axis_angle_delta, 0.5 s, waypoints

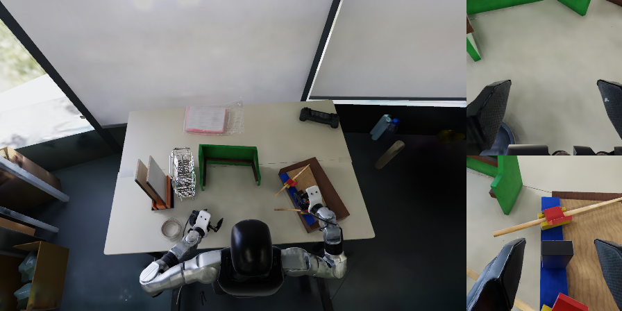R 277 -238 155, 81 30 -51, 35 -94 1, 58. L 214 137 90, 74 -47 -47, -52 -86 5, 78. Camera -99 42 1175, 49 0 -87, -3 -100 -2

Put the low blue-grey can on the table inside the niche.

right position: 0.0 0.2 0.0; rotation: 0.62 -0.28 0.74 0.2; gripper: 5.8
left position: -1.0 7.8 -2.3; rotation: 0.41 0.45 0.80 12.7; gripper: 7.9
